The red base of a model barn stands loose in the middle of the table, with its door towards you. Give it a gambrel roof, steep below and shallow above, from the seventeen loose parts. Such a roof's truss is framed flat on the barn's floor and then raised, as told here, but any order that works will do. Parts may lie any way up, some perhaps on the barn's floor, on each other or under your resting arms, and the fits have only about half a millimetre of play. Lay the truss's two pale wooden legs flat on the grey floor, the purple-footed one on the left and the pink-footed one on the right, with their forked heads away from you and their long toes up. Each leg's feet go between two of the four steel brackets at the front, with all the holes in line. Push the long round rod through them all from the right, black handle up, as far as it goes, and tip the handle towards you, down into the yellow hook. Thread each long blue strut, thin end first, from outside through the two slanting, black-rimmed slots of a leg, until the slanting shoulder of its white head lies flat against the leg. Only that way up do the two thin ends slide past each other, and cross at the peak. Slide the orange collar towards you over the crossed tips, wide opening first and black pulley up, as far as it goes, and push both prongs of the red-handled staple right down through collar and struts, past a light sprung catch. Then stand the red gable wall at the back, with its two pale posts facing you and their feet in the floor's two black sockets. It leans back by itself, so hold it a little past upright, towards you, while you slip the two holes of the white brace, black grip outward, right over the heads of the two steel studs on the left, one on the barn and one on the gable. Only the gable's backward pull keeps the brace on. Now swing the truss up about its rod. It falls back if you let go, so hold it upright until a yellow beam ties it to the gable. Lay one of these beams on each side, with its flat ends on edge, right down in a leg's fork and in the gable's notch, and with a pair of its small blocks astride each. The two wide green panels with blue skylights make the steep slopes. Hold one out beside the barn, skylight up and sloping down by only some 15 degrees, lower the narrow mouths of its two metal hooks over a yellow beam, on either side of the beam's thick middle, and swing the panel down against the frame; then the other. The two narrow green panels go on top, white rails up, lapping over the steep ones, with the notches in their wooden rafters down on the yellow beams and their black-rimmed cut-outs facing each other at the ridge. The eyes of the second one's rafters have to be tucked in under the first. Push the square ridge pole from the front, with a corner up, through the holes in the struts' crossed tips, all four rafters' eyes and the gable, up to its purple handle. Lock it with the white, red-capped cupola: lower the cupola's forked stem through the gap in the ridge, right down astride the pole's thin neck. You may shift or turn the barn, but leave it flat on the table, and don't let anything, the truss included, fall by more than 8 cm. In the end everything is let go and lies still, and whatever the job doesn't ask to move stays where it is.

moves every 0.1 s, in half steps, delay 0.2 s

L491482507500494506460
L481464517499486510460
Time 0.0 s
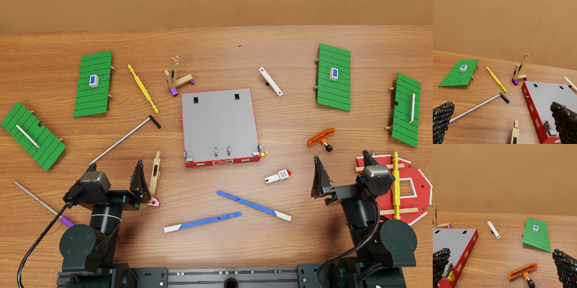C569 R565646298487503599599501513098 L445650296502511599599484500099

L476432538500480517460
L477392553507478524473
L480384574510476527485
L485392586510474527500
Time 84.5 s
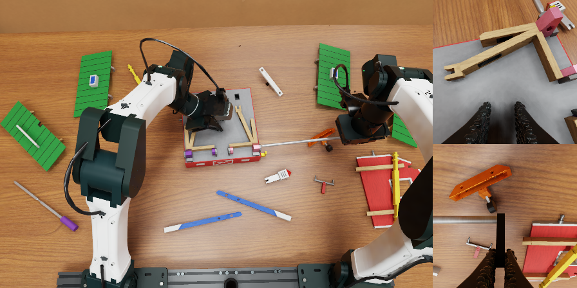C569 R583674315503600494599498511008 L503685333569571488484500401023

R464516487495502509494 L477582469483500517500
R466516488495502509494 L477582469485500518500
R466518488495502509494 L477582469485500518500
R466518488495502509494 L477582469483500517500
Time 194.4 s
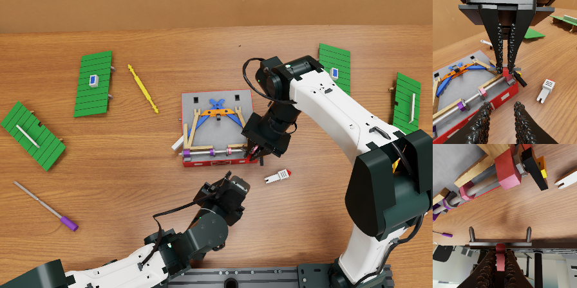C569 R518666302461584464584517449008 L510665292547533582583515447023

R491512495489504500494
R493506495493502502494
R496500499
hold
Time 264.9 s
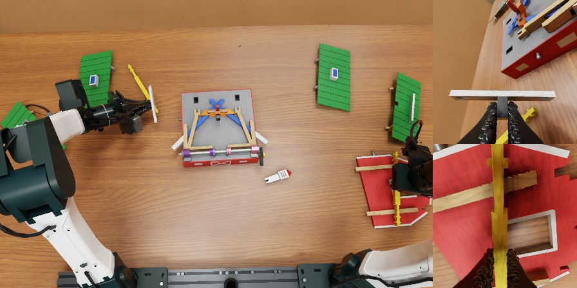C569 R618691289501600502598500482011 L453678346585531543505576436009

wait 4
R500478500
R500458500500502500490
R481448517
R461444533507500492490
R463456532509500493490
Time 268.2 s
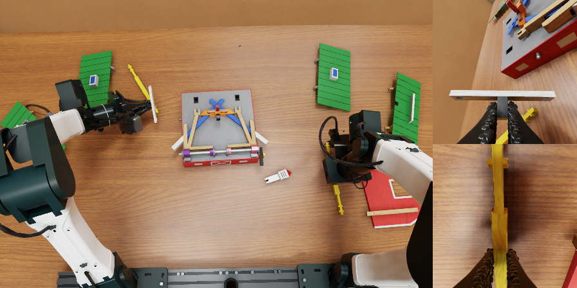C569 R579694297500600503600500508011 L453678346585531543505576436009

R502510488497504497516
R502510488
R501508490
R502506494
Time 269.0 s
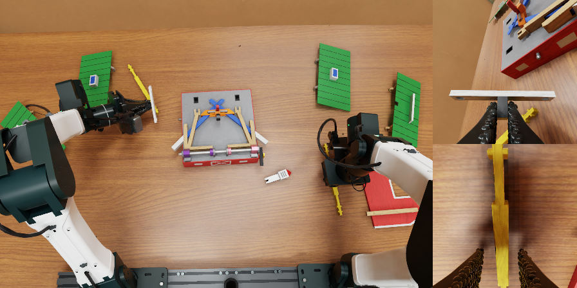C569 R578695296500600502600500506032 L453678346585531543505576436009

hold
hold
R501476503502500501500
R503454503
R512436508504512501500
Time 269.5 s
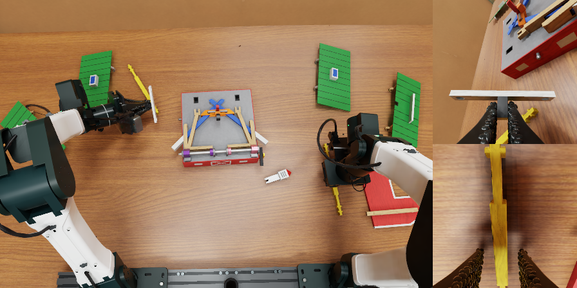C569 R579695295500600501600499506032 L453678346585531543505576436009

R525422526512524502500
R541440527509538503500
R553460519506548506500
R557474512502552507500
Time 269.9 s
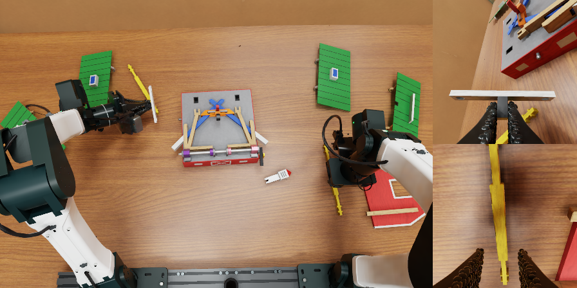C569 R582687294500600498600500494032 L453678346585531543505576436009

R557482507499554508500
R554486504499554508500
R554486502500554511500
R553486500500554511500
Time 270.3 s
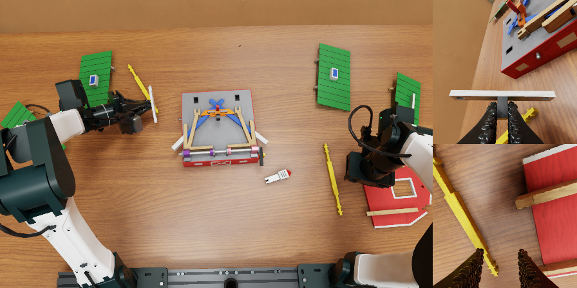C569 R591686293498600496596500471032 L453678346585531543505576436009

R555486500500554511500
R552486497499554510500
R554486496501554509500
R554488491501556509500
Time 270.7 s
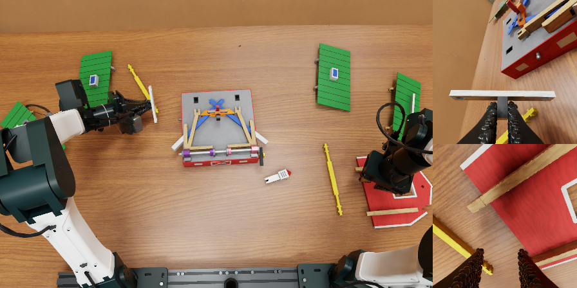C569 R599685290494600493584502446032 L453678346585531543505576436009

R555488490501556509500
R553488487499556510500
R554488485499554510500
R555488483501554509500
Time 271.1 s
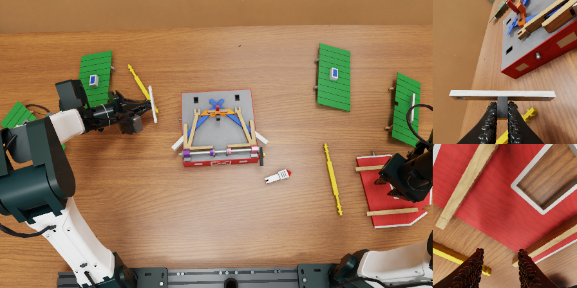C569 R608685286488599492565502424032 L453678346585531543505576436009

R553488481501554509500
R552486478501554509500
R547488481501552509500
R536490489502540505500
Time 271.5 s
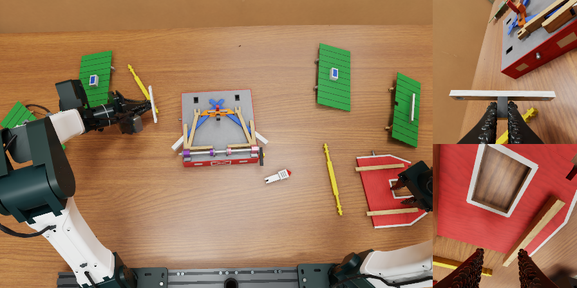C569 R616684281483598493542501409032 L453678346585531543505576436009

R531490492502534505500
R529488491504528506500
R529488491504528506500
R526490492505524504500
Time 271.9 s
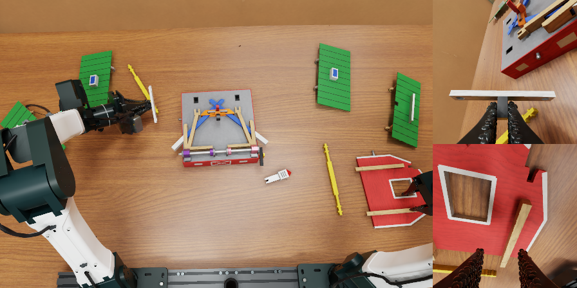C569 R620684278479598494525500403032 L453678346585531543505576436009

R520490498503518503500
R520490498503516503500
R520490497505516504500
R522490493505518504500
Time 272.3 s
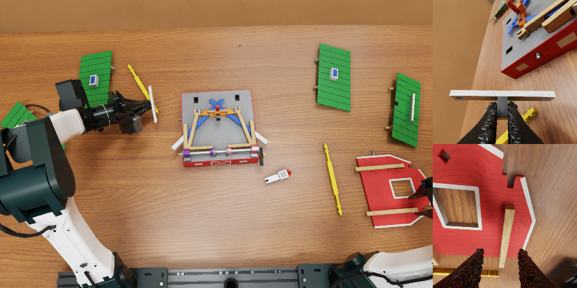C569 R622684276478597495517499401032 L453678346585531543505576436009

R519490494505516504500
R517490500506512502500
R513492505506508502500
R511492506506506502500
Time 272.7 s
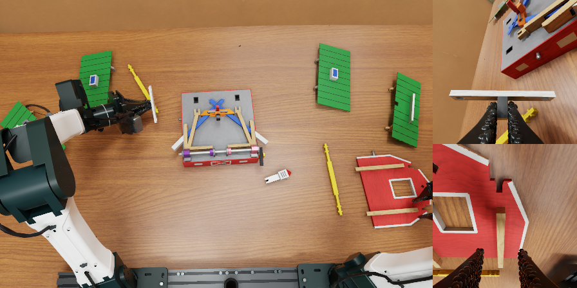C569 R624684274476597496511499401032 L453678346585531543505576436009

R511492506506506502500
R511490506506506502500
R511490506506506502500
R509492505
R505496504
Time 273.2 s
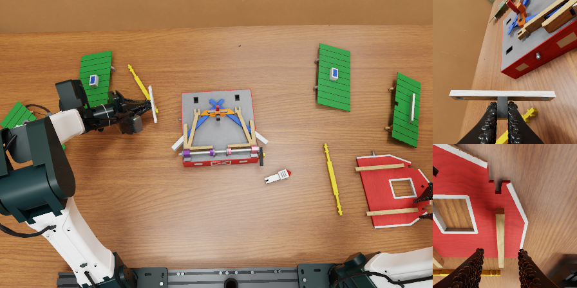C569 R624683274476597498509500400032 L453678346585531543505576436009

hold
hold
hold
hold
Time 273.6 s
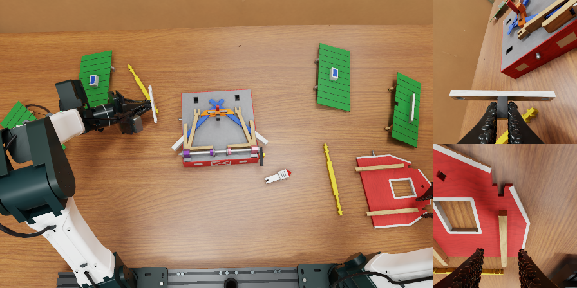C569 R625683275475597499508501400032 L453678346585531543505576436009

R494518498498498499500
R488532498
R484534497
R477536492495498502500
R480534495
R480532495
